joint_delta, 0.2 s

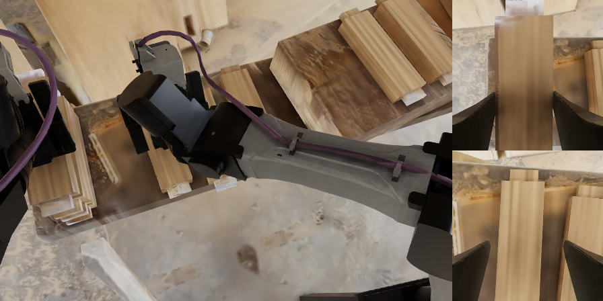R joints 52 127 101 -21 27 28, 393 100 87, 74 21 -64, 24 -97 -4, 82. L joints -9 73 52 -17 -13 -12, 364 283 163, 80 10 -59, 15 -99 4, 61. Camera 96 94 660, 36 -15 -92, -19 -98 9

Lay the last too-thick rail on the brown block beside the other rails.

R514537549482530536501 L503472507508501505485
